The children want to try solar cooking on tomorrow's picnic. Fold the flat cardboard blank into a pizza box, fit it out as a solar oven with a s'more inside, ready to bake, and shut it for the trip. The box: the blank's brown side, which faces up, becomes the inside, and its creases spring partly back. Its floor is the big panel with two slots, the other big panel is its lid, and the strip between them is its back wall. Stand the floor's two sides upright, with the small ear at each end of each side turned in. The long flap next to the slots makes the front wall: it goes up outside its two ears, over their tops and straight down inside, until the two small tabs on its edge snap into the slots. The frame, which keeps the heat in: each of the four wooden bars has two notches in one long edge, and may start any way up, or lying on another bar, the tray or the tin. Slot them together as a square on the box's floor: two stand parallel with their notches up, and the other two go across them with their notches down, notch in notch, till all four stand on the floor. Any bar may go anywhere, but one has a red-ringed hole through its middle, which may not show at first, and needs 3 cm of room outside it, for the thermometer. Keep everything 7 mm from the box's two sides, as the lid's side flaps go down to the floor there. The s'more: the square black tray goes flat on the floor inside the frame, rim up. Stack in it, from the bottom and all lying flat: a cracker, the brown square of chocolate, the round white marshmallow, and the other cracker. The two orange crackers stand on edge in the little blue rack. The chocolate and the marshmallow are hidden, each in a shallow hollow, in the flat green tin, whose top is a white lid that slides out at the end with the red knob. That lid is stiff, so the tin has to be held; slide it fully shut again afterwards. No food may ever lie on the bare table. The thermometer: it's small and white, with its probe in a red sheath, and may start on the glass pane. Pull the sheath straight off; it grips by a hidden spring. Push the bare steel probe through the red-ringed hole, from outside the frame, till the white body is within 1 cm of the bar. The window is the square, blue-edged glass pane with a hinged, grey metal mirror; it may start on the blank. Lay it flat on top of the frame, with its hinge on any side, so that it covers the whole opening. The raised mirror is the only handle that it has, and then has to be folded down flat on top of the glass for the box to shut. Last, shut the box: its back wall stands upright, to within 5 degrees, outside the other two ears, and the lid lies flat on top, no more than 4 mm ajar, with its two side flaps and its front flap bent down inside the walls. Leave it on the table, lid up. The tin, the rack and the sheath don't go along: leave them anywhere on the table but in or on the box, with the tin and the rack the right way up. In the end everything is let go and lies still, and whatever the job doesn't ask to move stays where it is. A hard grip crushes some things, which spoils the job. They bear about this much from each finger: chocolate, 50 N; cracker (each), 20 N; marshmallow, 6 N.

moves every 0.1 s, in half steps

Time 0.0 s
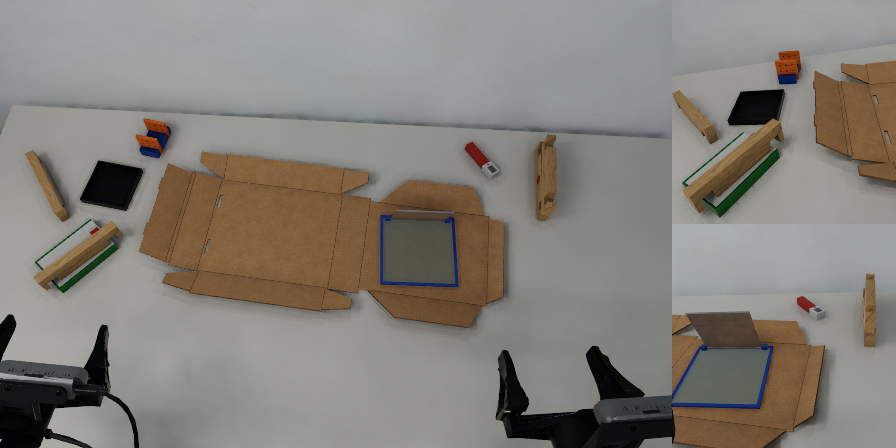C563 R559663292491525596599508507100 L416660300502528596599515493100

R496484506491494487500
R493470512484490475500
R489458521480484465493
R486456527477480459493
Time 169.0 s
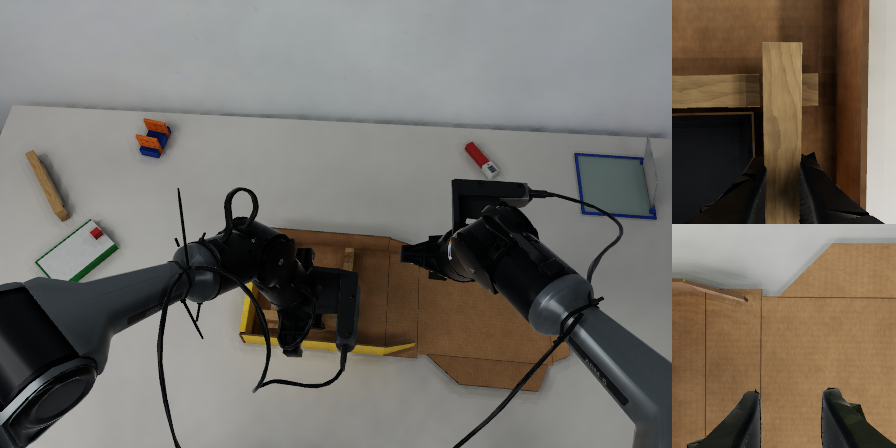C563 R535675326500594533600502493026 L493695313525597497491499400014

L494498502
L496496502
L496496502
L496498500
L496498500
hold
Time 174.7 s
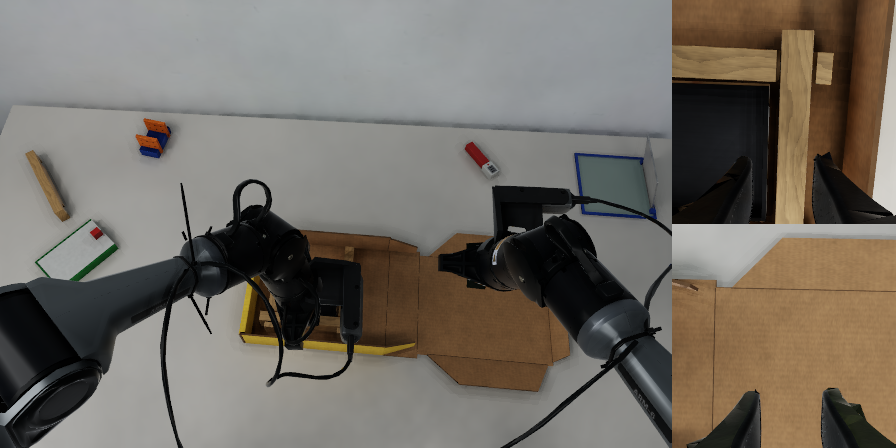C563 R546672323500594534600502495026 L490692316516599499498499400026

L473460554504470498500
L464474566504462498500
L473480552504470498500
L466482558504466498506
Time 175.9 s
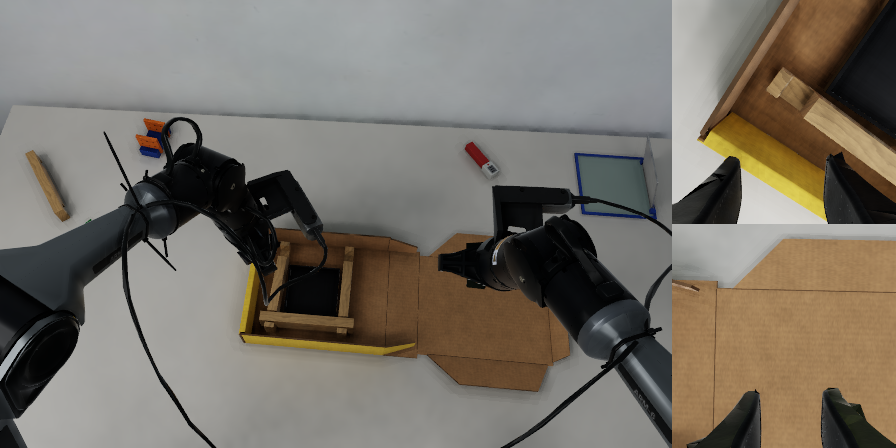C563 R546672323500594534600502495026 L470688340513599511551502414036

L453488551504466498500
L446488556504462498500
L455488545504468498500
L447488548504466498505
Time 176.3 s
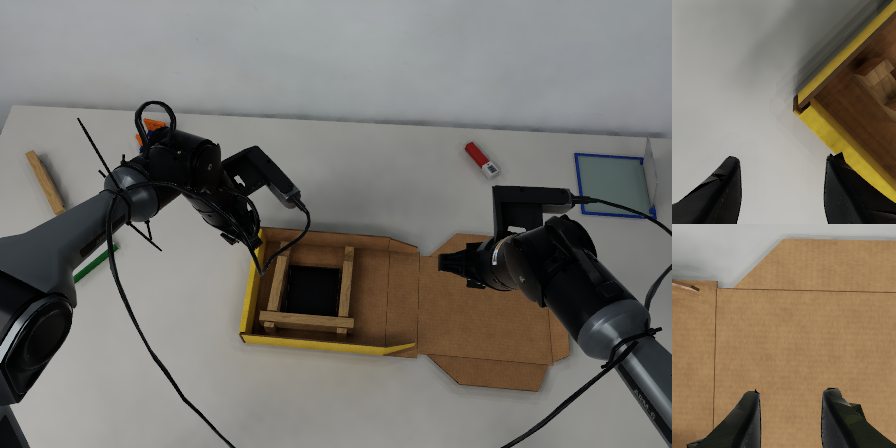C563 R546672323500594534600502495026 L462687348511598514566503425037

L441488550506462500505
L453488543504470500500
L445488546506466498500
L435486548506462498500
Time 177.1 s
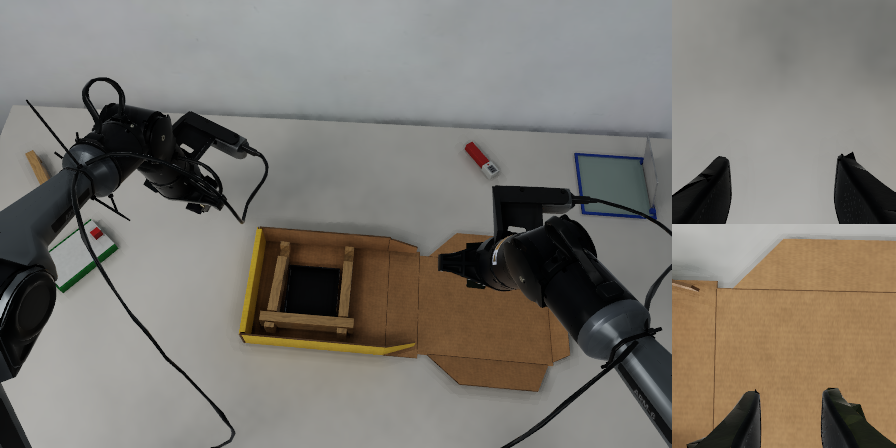C563 R546672323500594534600502495026 L443686360505598520589505455045

L438486536506466498500
L430486537508464497500
L440486532506468498500
L432486533508466497505
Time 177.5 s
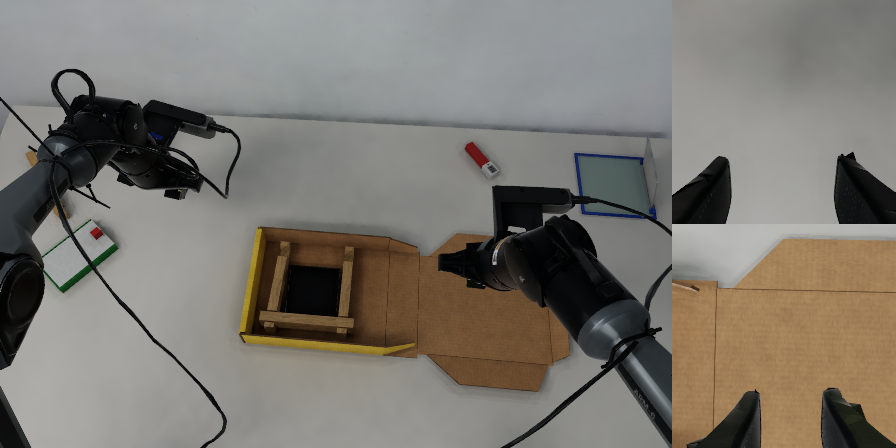C563 R546672323500594534600502495026 L433686364502598522596505473046

L426484535508462497505
L438486530508468499500
L432484529508466499500
L424484527510464499500
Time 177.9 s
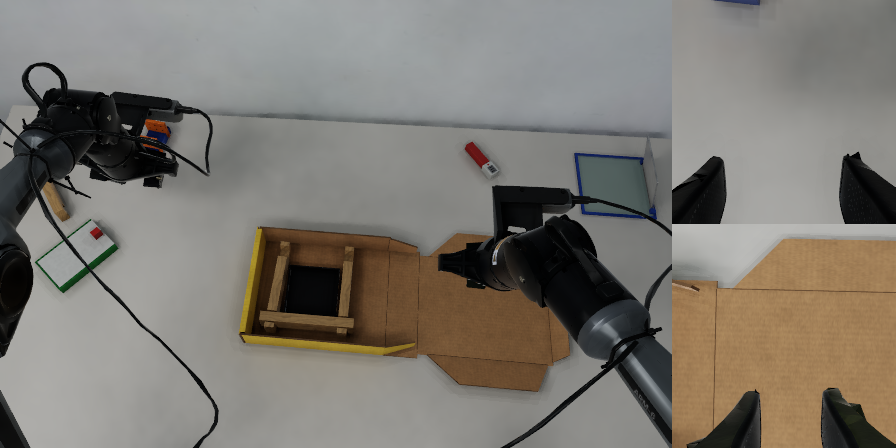C563 R546672323500594534600502495026 L422685367497597524599505491049

L435484524508470497500
L427484525510466497505
L421482525510464497505
L431484523510468499500
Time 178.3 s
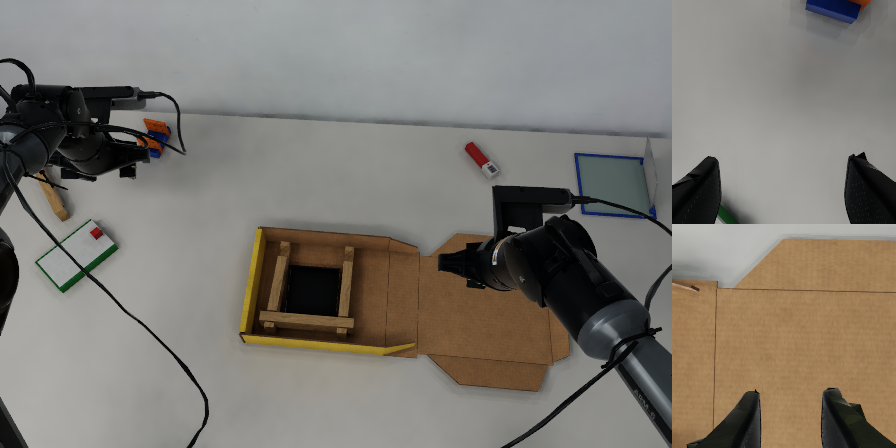C563 R546672323500594534600502495026 L411685369494597525600504508054

L425484521510466499500
L419482517510464499500
L429482517510468499500
L425482515512466499500
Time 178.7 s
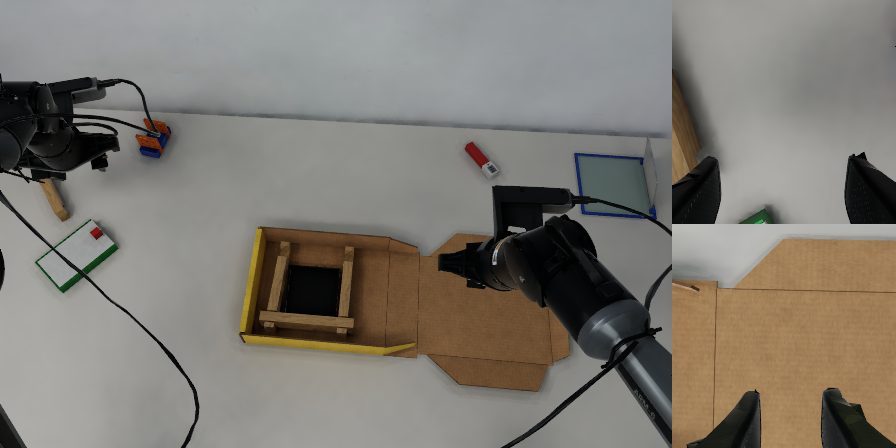C563 R546672323500594534600502495026 L399684370489596526596503527054

L427484513510466499505
L429484513510468499500
L449484511510478501500
L458484509508482501500
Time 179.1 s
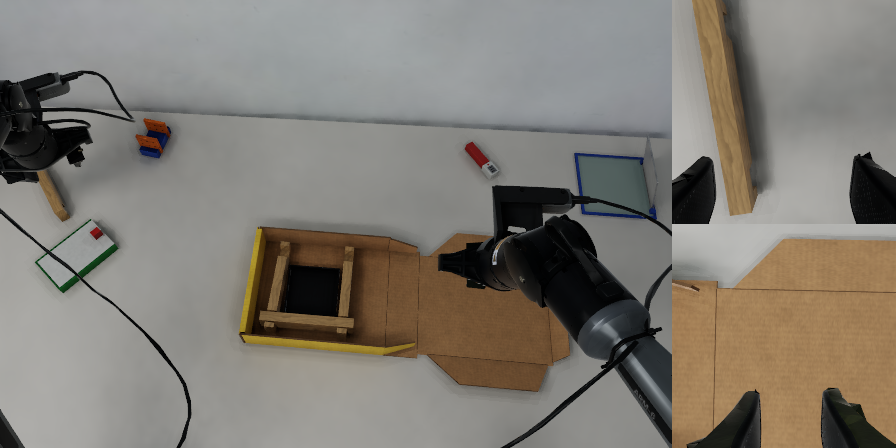C563 R546672323500594534600502495026 L388684370485595526590502543058

L460484509508484501500
L462484508508484499500
L462484508508486499500
L468484508508488501500
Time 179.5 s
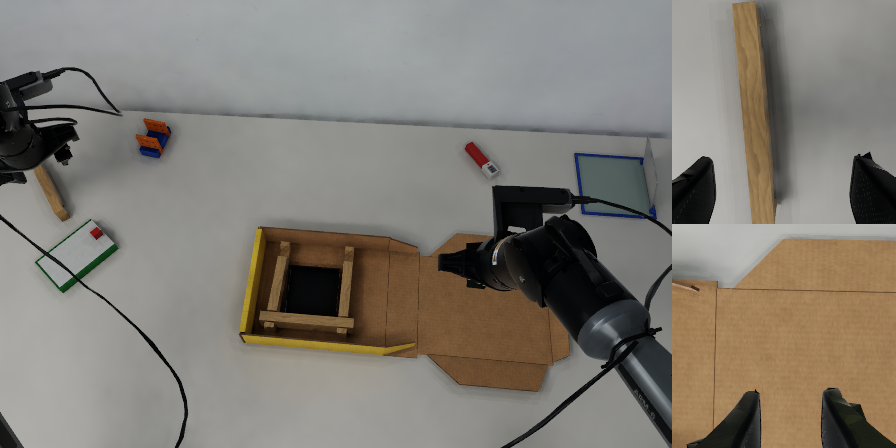C563 R546672323500594534600502495026 L384683370483595526587502550058

L472484508508490501500
L474484508508490501500
L475486510508490501500
L473484510508490501500
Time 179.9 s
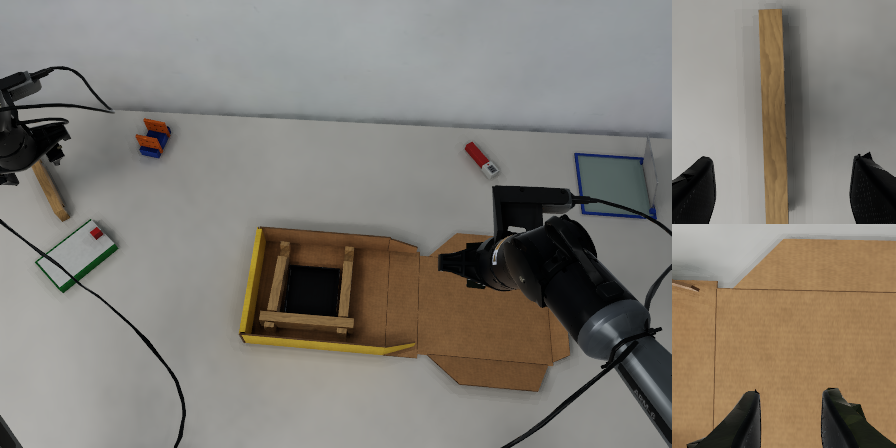C563 R546672323500594534600502495026 L381683369482595526584501554058

L479484511508494501500
L485484511506496502500
L491486511506498502500
L493486511506498502500
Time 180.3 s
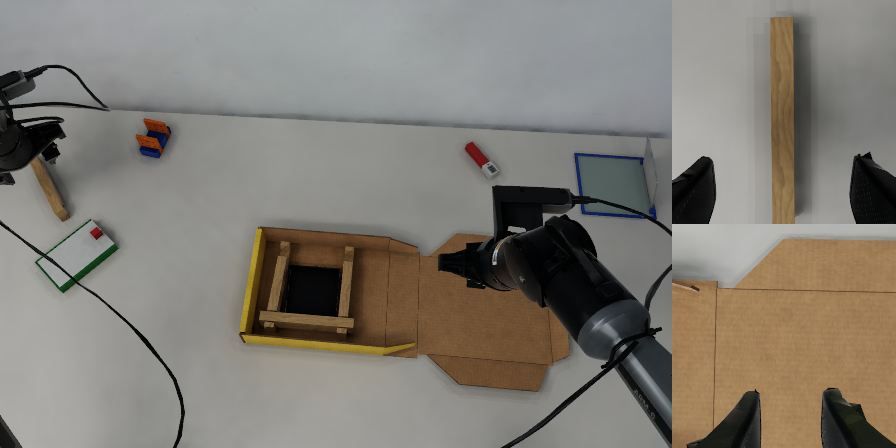C563 R546672323500594534600502495026 L379683369482595526583501555058

L493486509506498502500
L493486511506498502500
L493488509
L494490506
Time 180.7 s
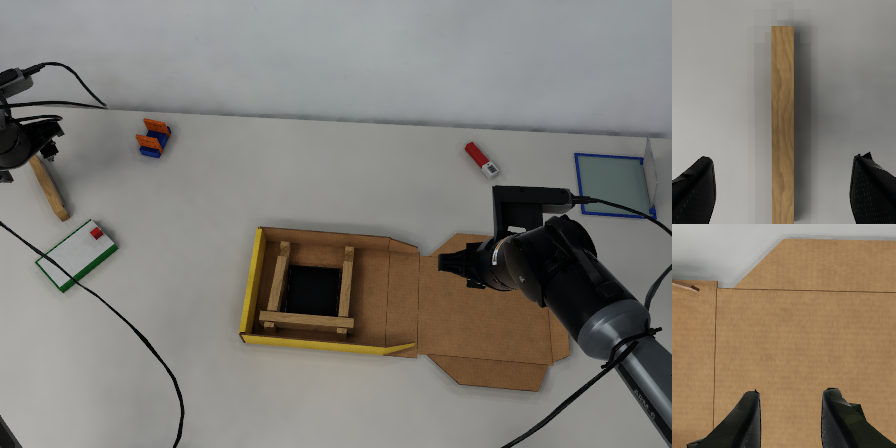C563 R546672323500594534600502495026 L379682370481594527583501556058

L496494504
L498494502
L500496502
hold
hold
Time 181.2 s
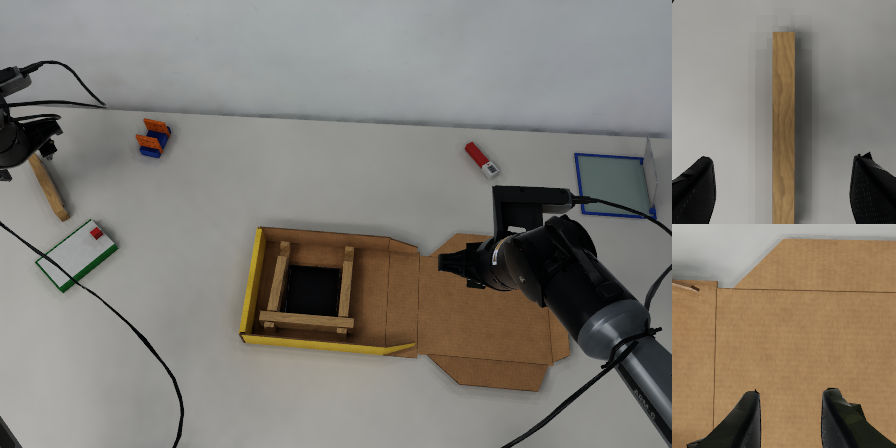C563 R546672323500594534600502495026 L378682370481594528583500556058

L495526508500500500483
L489548515500500500483
L489560517500500500491
L491564513498500498492
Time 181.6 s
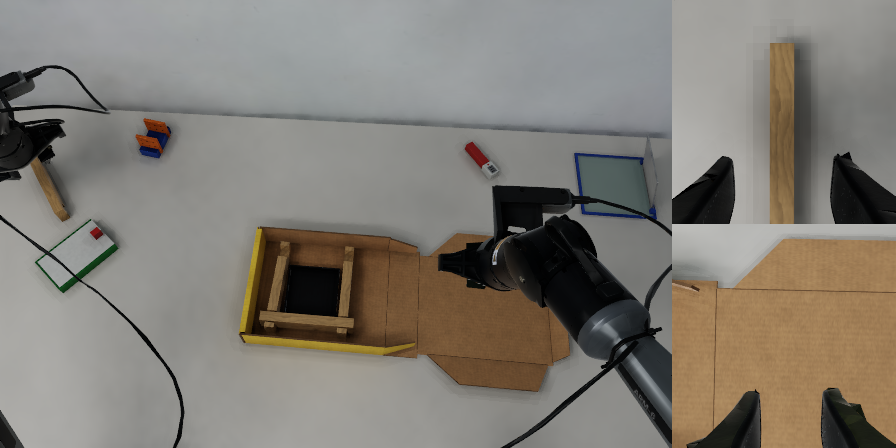C563 R546672323500594534600502495026 L377687373481594529583500556040

L493556509498500498493
L494548504
L498540502
L500532500
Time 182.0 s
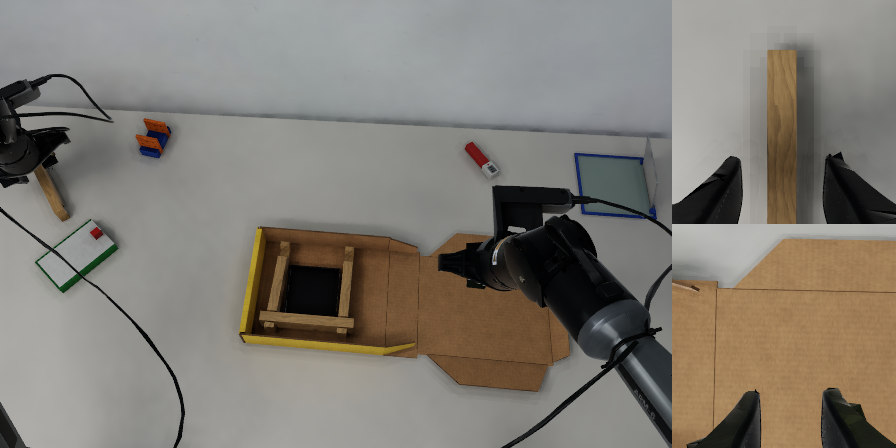C563 R546672323500594534600502495026 L376693375481594530583499556035

L502530496
L502532496
L502534494
L501536492
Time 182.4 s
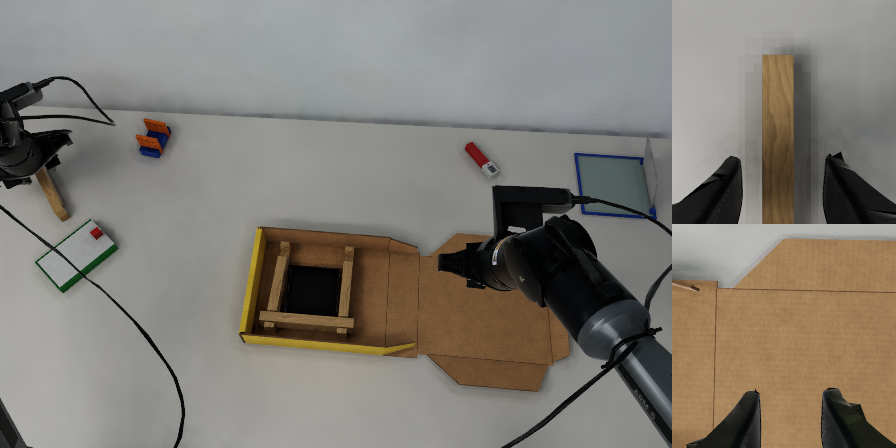C563 R546672323500594534600502495026 L376695376481593530583499556035

L501536492
L501532490
L501526490
L501522488
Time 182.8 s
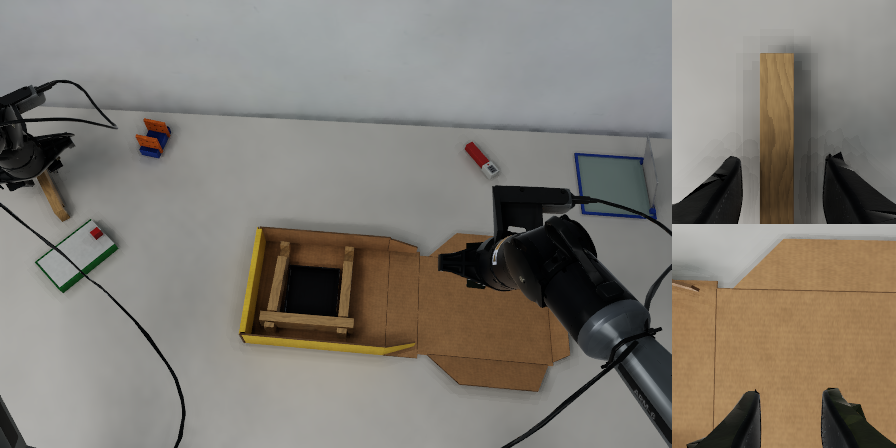C563 R546672323500594534600502495026 L375697376481593530583499556035

L503520488
L503518490
L503518488494500498472
L501516490496500498472
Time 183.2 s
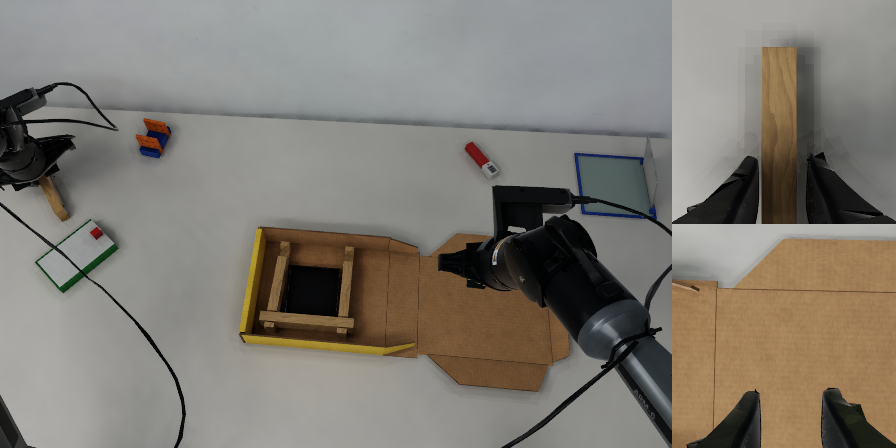C563 R546672323500594534600502495026 L375698375481594530583499556018

L501512492496500500487
L502508494496500500494
L502508494498500500494
L502508494498500500494
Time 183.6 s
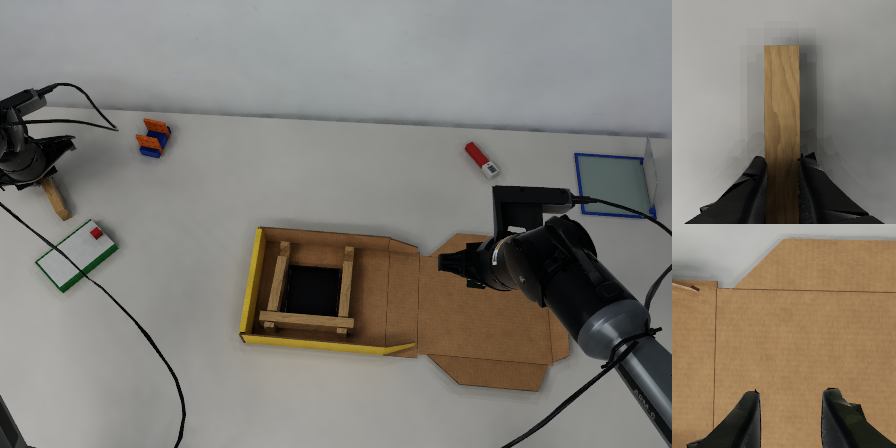C563 R546672323500594534600502495026 L375698375481594530582499557014

L502506496
L502506496
L502506496
L502506496
L502506496
L502506496
L502506496
L502506496
L502490496
L502476496
L514452495496508500490
L528426498496514500490
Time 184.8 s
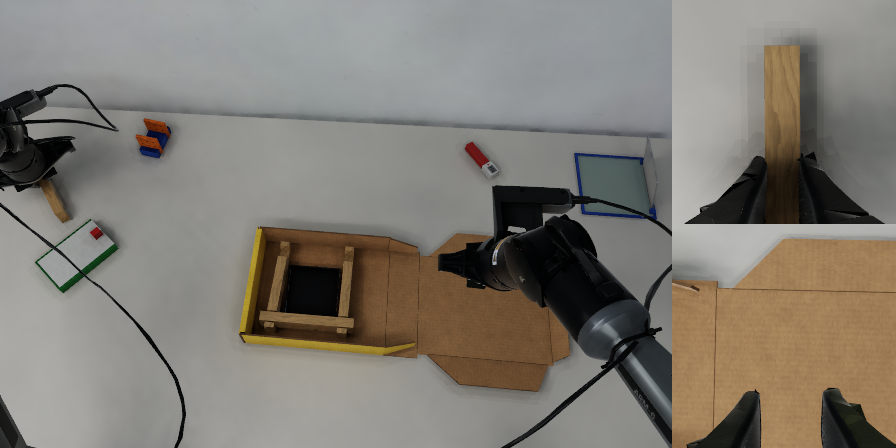C563 R546672323500594534600502495026 L376698373481595526583501556014

L554426502496528500490
L577430513500540500490
L568442522506534500490
L571450517504536500490
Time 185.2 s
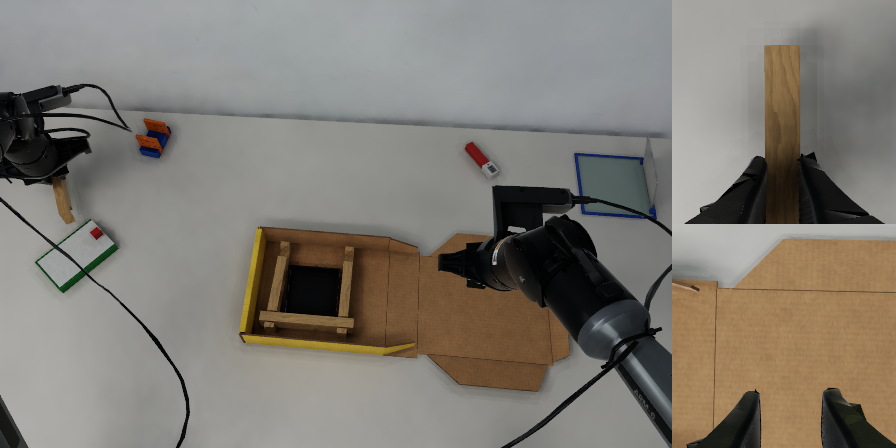C563 R546672323500594534600502495026 L384693372485596524591504541014

L577454511504538498490
L563458508504530498490
L573458505504534498490
L578458503502538498490
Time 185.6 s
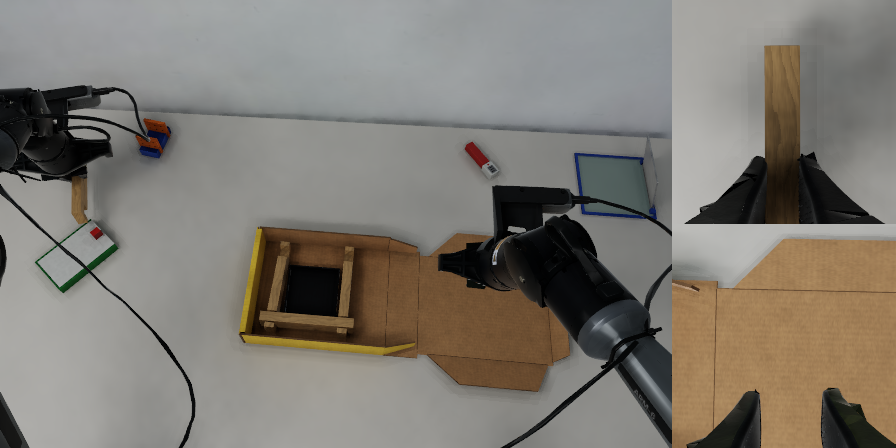C563 R546672323500594534600502495026 L395691372491597524598504522014

L564460504504532498490
L570458501504534498490
L578458497504538496490
L564460500504532498490
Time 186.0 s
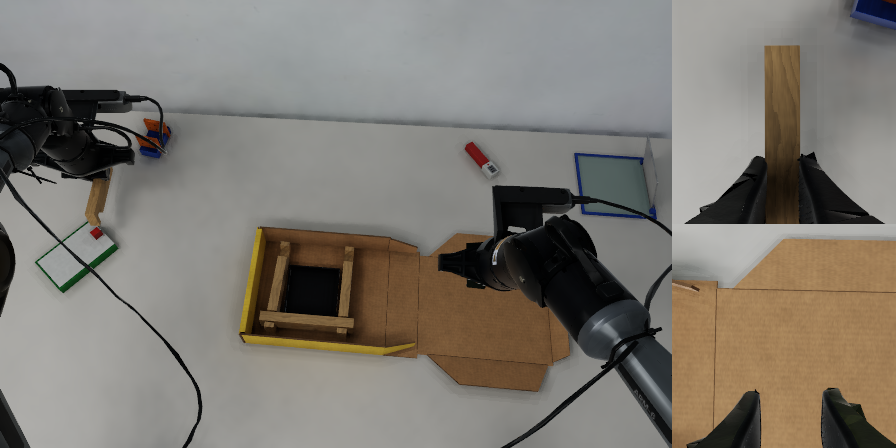C563 R546672323500594534600502495026 L406689371496597523600504502014

L572458497504536496490
L578458493504540496490
L562460494504532496490
L570458491504534496490
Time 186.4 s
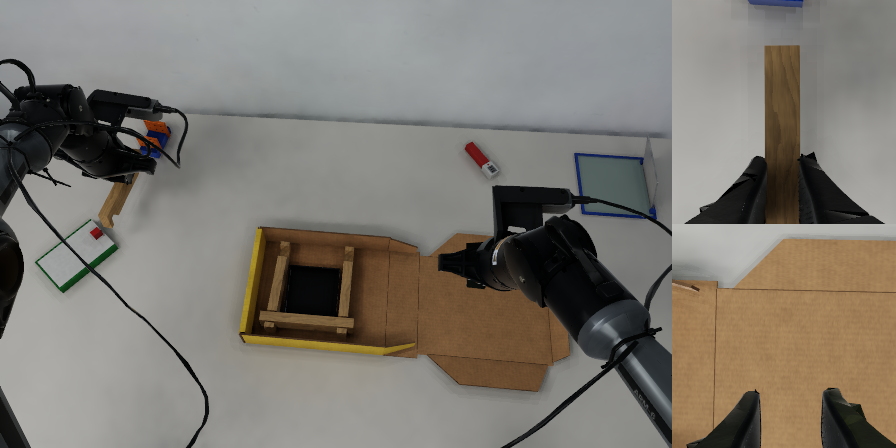C563 R546672323500594534600502495026 L416687369501598521598503482014

L577458487504538496490
L562460492506530496490
L569460487506536496490
L575458483506540494490
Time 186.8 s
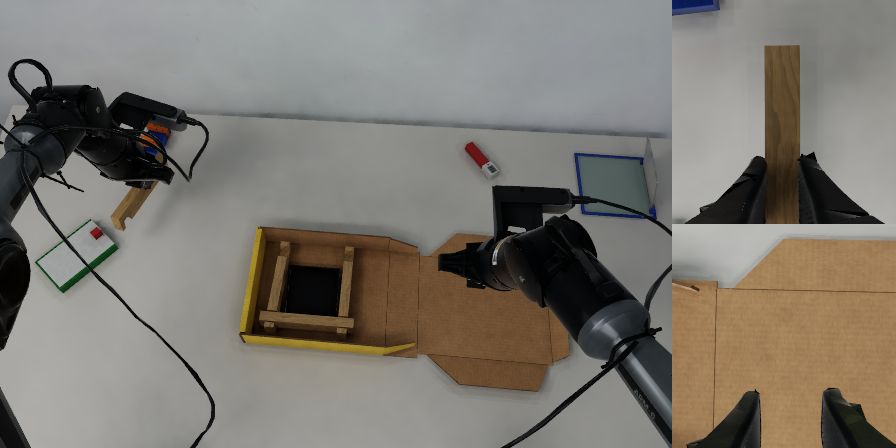C563 R546672323500594534600502495026 L425686366506598519593502464014

L561460488506532496490
L567460484506536494490
L575458477506540494490
L584456468506548494490
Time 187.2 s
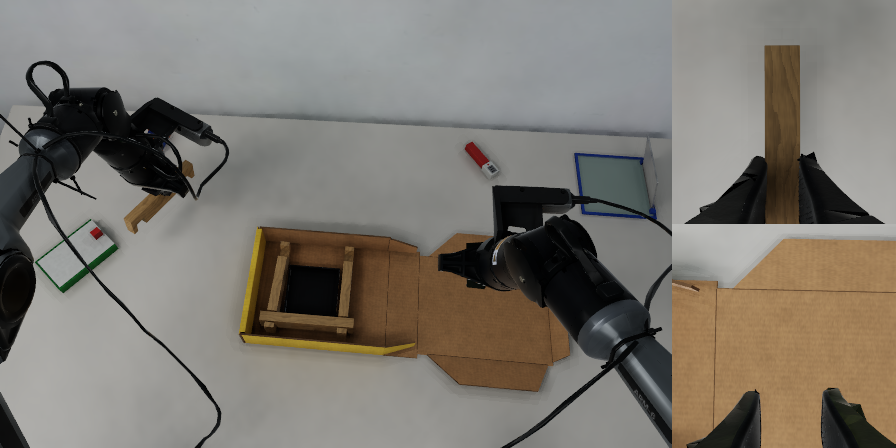C563 R546672323500594534600502495026 L435684362511598517584500445014

L590454464505552492490
L590454462505552492490
L587454458505552492490
L585456456505552492490
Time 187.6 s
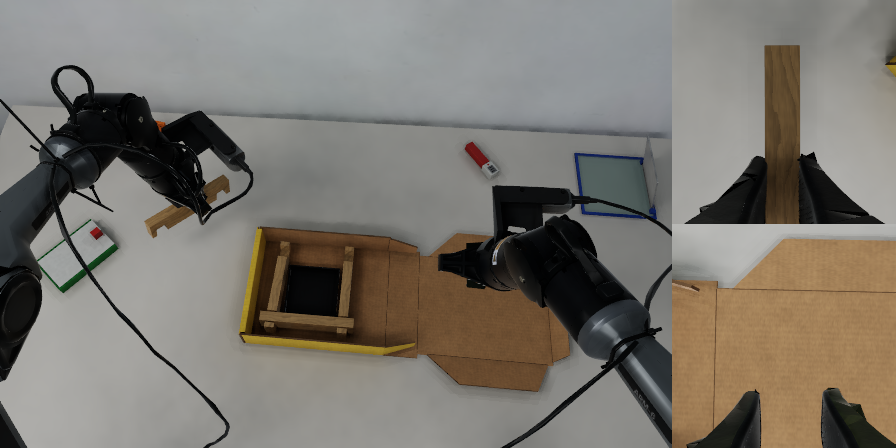C563 R546672323500594534600502495026 L447681356517598513567499426014

L583456454505552490490
L581454451507552489490
L579454449507552488490
L579454447507552488490
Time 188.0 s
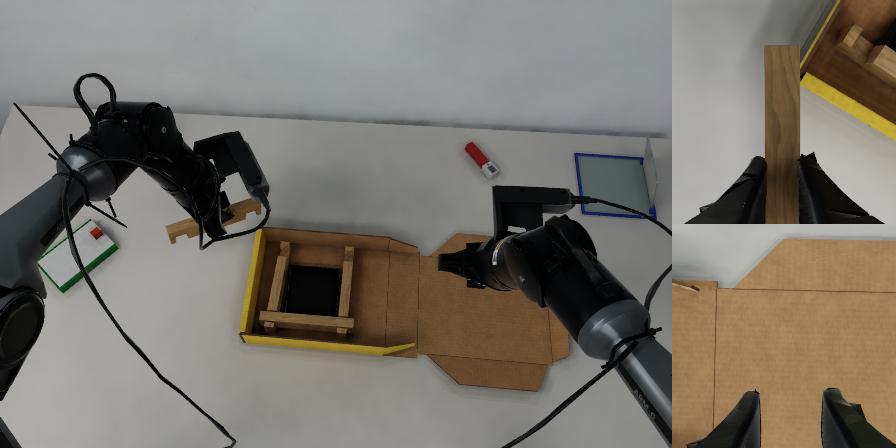C563 R546672323500594534600502495026 L460678346523597507540497409014

L577454445507552488490
L554460462505536490490
L548462465505532490490
L546462465505530490490
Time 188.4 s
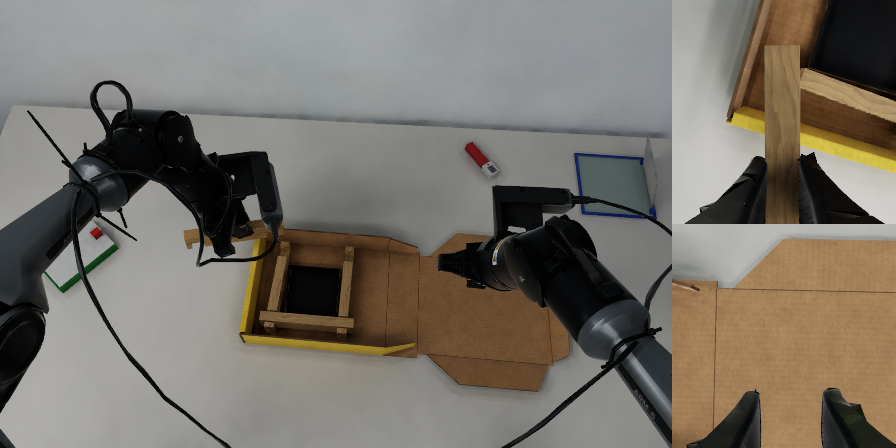C563 R546672323500594534600502495026 L468676339527596502520497402014

L548462463507532488490
L536464474505524490490
L533466478505520490490
L529466480505518490490
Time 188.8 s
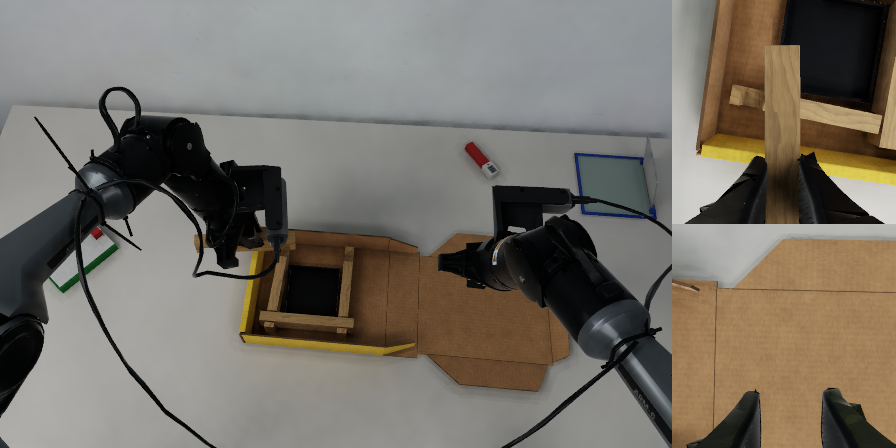C563 R546672323500594534600502495026 L472675335529596499507497400014

L531466478505516490490
L529466480505516492490
L527466482503514492490
L525468484503514492490
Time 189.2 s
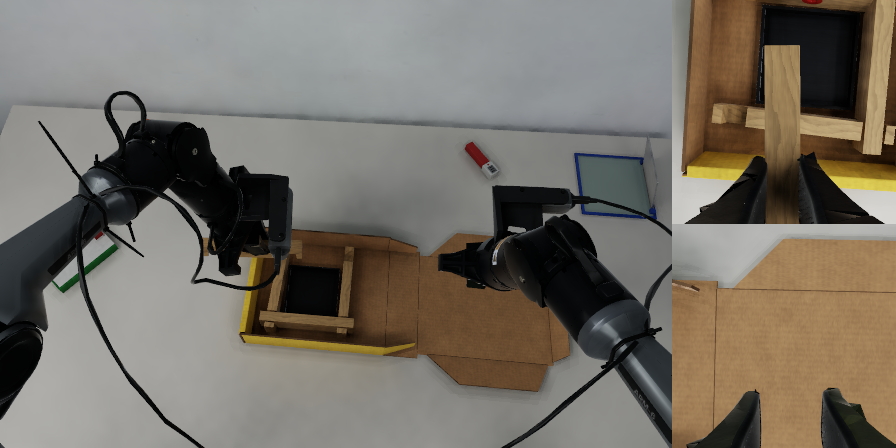C563 R546672323500594534600502495026 L474674332530595497499497400014

L525466484505512490490
L525466486505512490490
L521468491505508492490
L520470495503506492490
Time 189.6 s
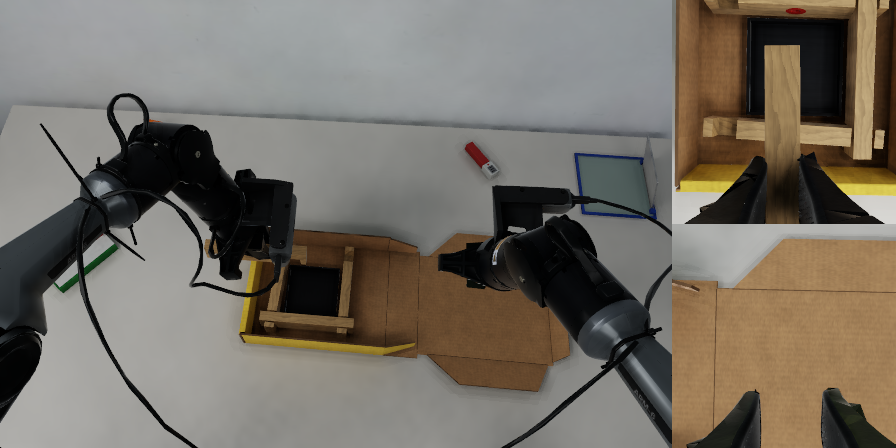C563 R546672323500594534600502495026 L476673330531595496495498400014

L516472497503504492490
L514470497503502492490
L514470499503502492490
L514472499504502494490
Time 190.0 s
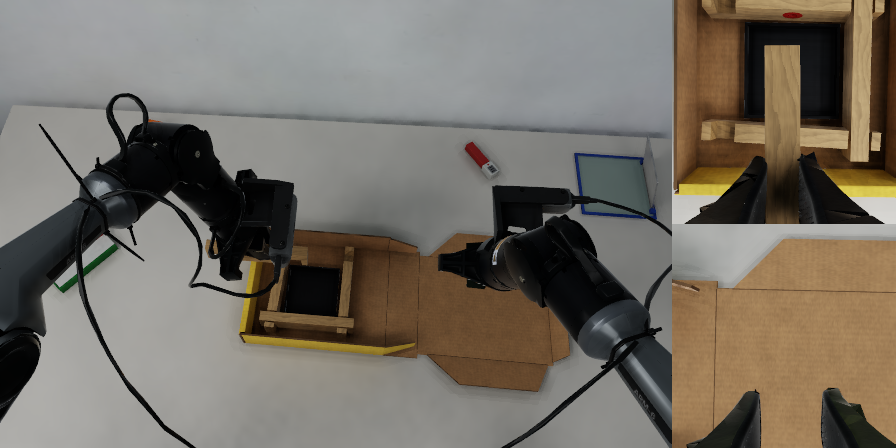C563 R546672323500594534600502495026 L476672330532595496494498400014

L512476499504502494490
L510480501
L506486504
L504494502
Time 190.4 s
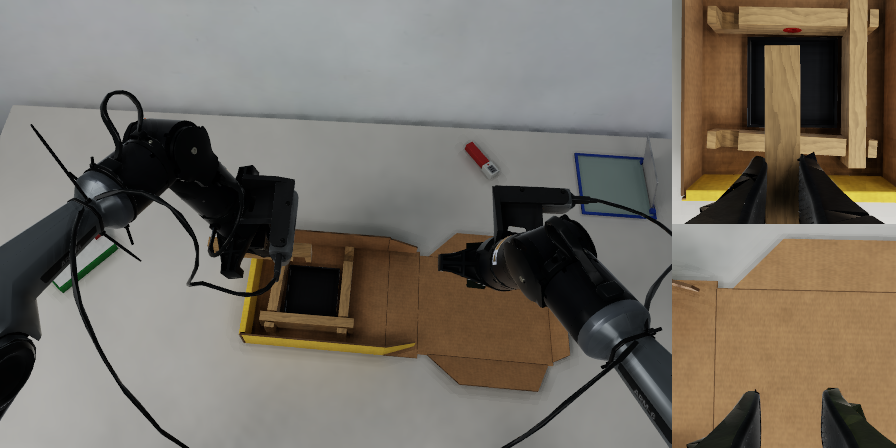C563 R546672323500594534600502495026 L478670330534594497493499400014

hold
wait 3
L521516515500500498490
L544532527500500494490
L540532525
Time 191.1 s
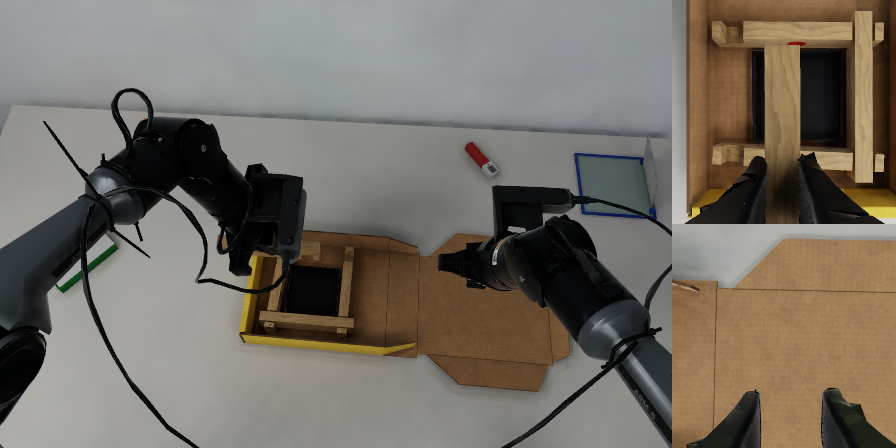C563 R546672323500594534600502495026 L481671331536593496492499400014

L546542529500498494490
L548544535499498492490
L542538531500498494490
L538538528500498494490
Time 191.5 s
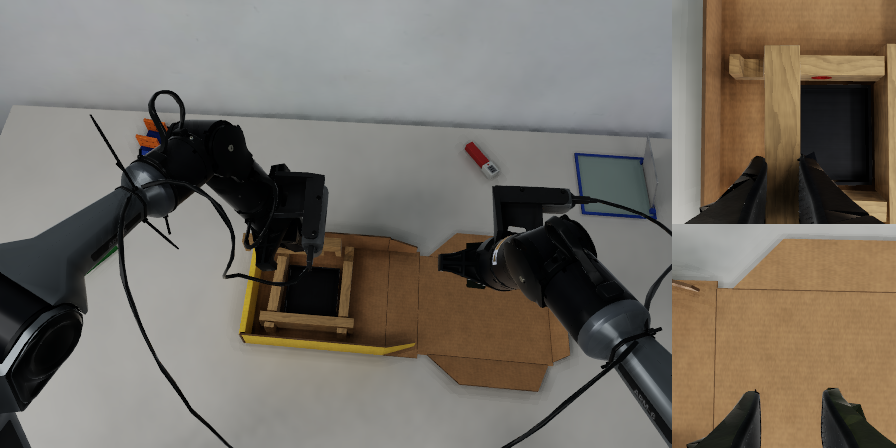C563 R546672323500594534600502495026 L488677335539592495492498400014

L534534526
L534534524502500496490
L530530522502500496490
L519524517
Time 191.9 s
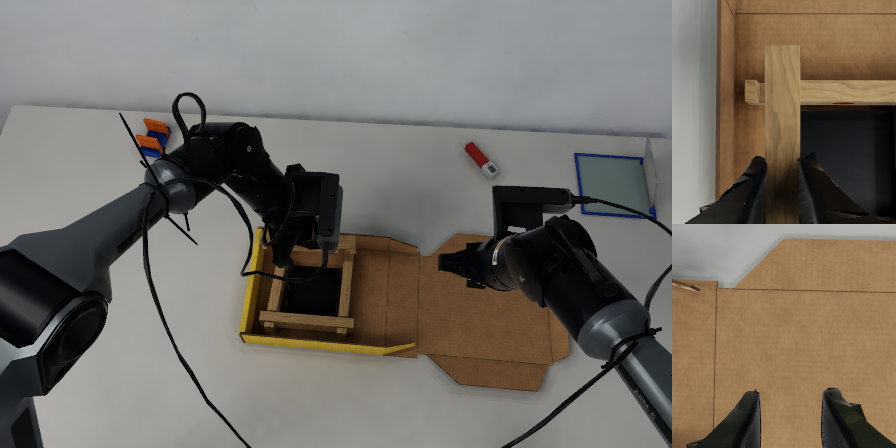C563 R546672323500594534600502495026 L493681338541591495492499400014

L511524511
L507526510
L505528508
L502530506
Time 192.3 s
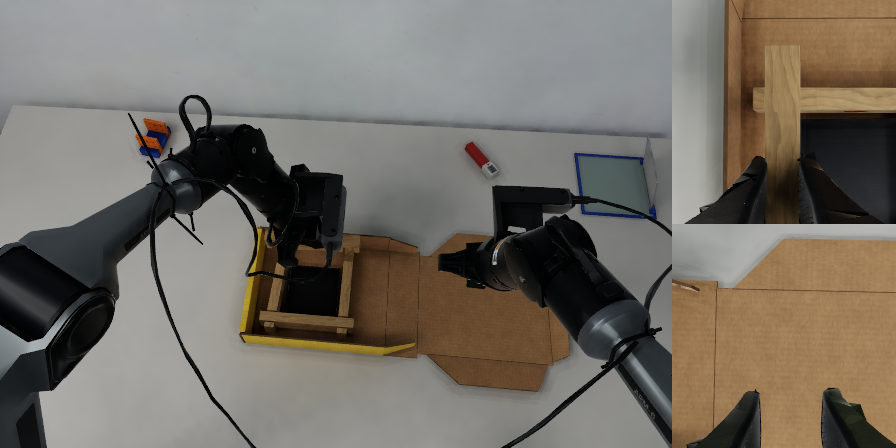C563 R546672323500594534600502495026 L494682339542591496492500400014

L500532504
L500532502
L498528500
L498524498
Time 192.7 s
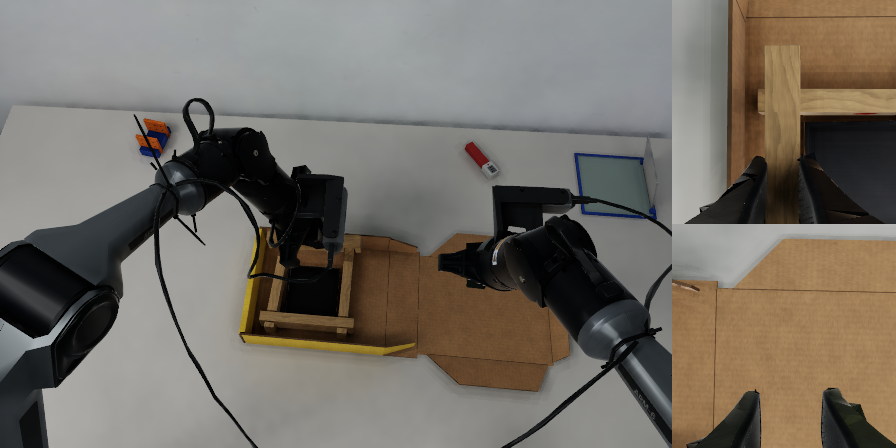C563 R546672323500594534600502495026 L495684339542591497492500400014

L498522498
L498520498
L498520498
L496520498
L496516498
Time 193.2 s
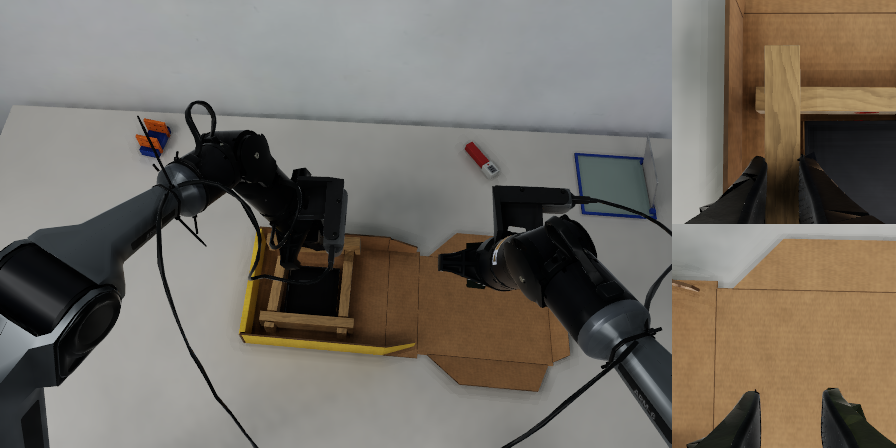C563 R546672323500594534600502495026 L495686339542591496492500400014

L498510498
hold
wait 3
L504502502
L506506504
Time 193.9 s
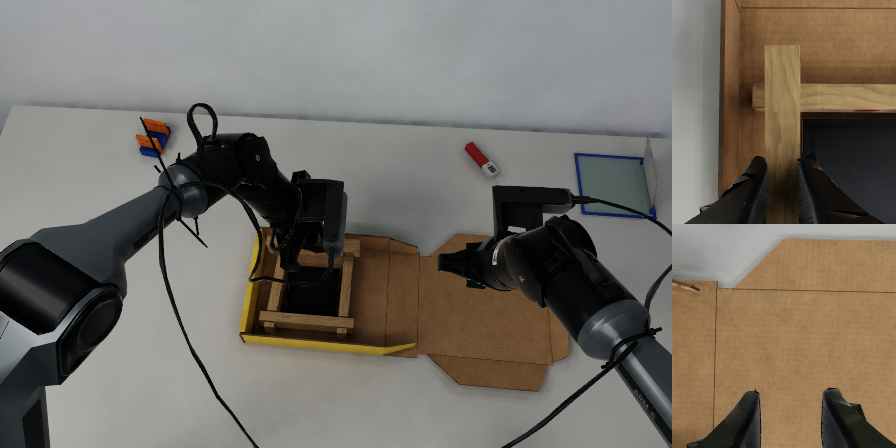C563 R546672323500594534600502495026 L494687339541591496492499400014

L506510504
L506510504
L504508506
L504508504
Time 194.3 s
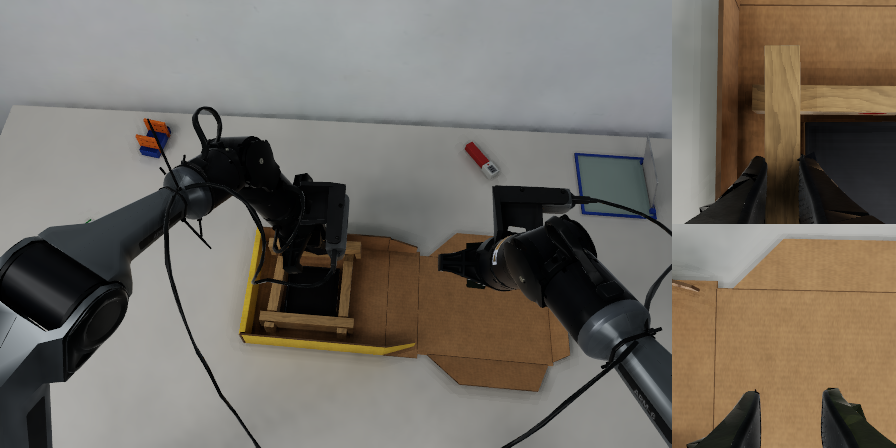C563 R546672323500594534600502495026 L495689339541591496492499400014

L502506502
L500504500
hold
hold
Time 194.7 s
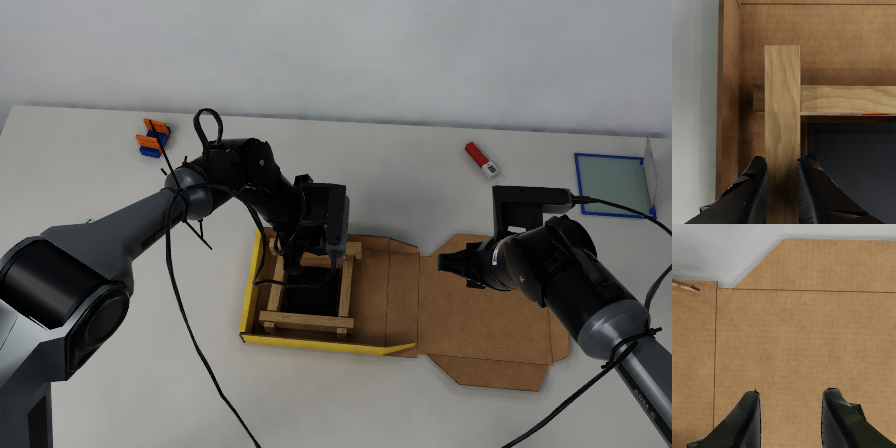C563 R546672323500594534600502495026 L495690339541591496492499400014

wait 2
L502504500
L504506500
L504506500
L502504500
hold
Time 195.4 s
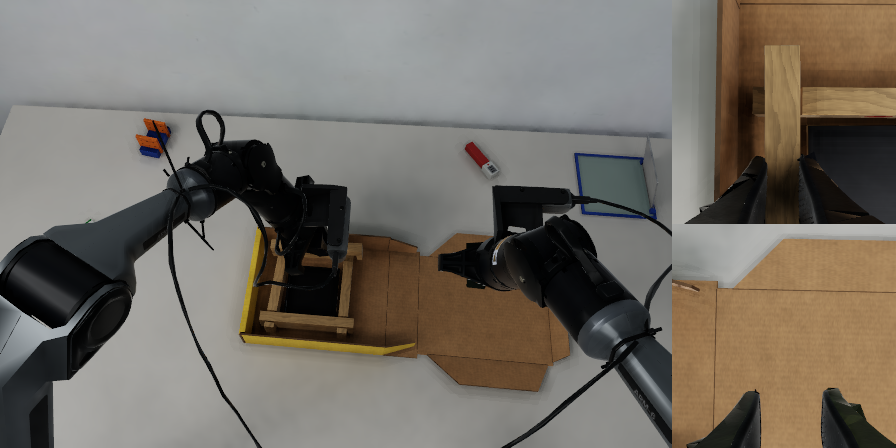C563 R546672323500594534600502495026 L495691339541591496492499400014

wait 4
L498502500
L498504500
L498506500
L500508500
L500508500
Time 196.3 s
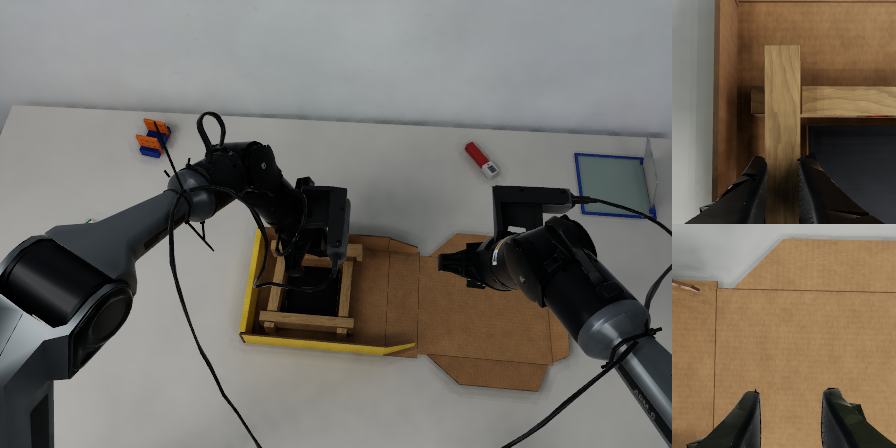C563 R546672323500594534600502495026 L495692339541591496492499400014

L498508500
L498506500
L500506500
L500508500
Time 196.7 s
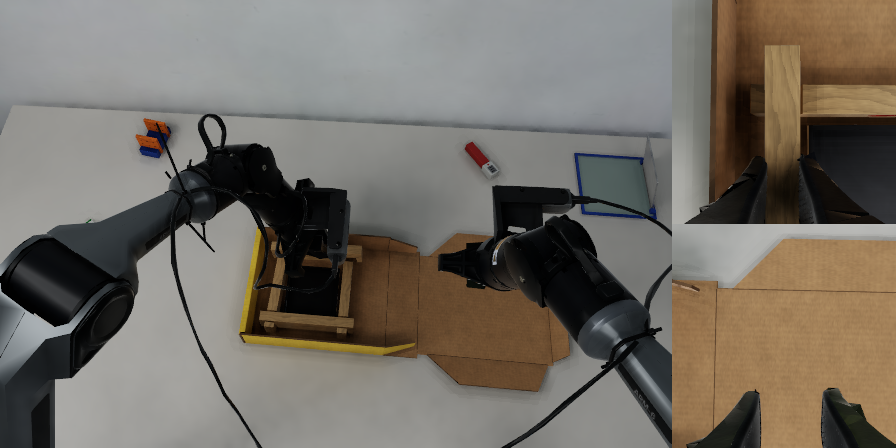C563 R546672323500594534600502495026 L495693339542591496492499400014

L500508500
L500508500
L498506500
hold
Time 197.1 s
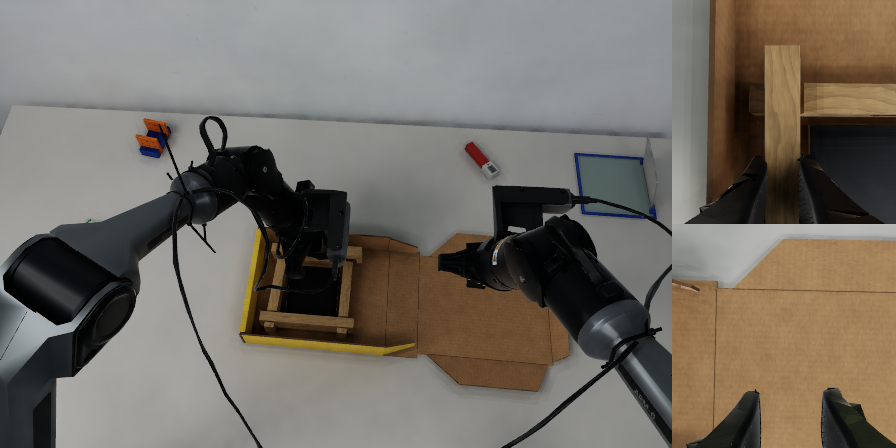C563 R546672323500594534600502495026 L495694339541591496492499400014

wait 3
L498500500
L494500500
L492500501
L492500503
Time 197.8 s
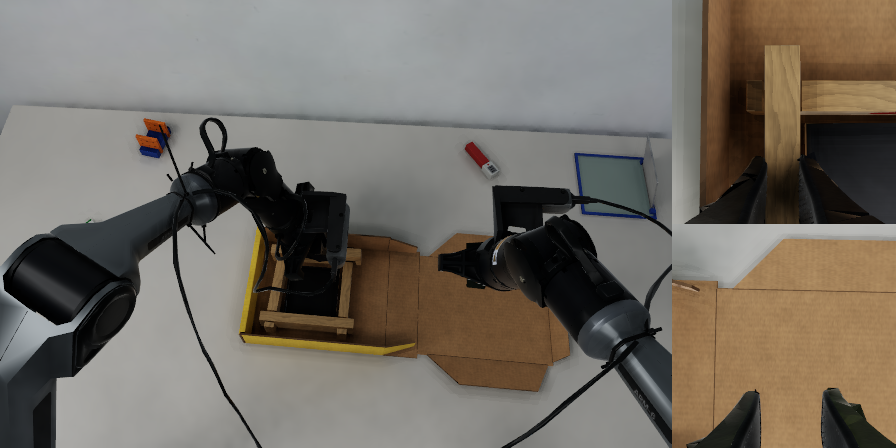C563 R546672323500594535600502495026 L495695339541591496492499400014

L494498502
L496496502
L496496500
L496496500
L496496502
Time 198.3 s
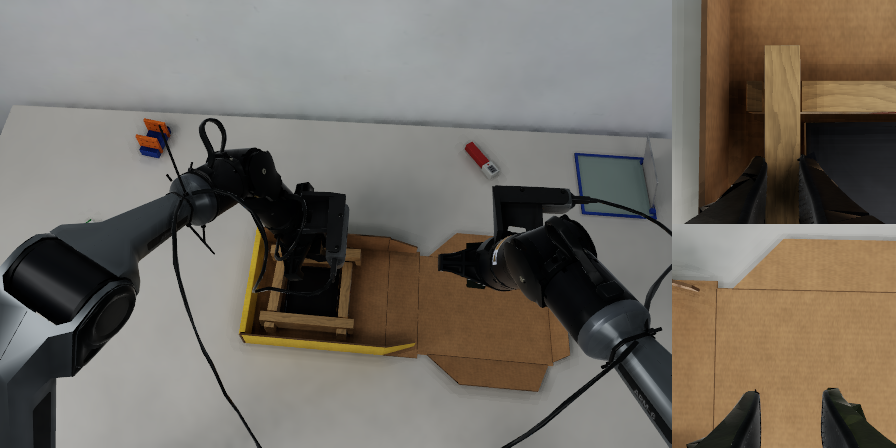C563 R546672323500594535600502495026 L495695339542591496492499400014

L496496500
L496498500
L498498502
hold
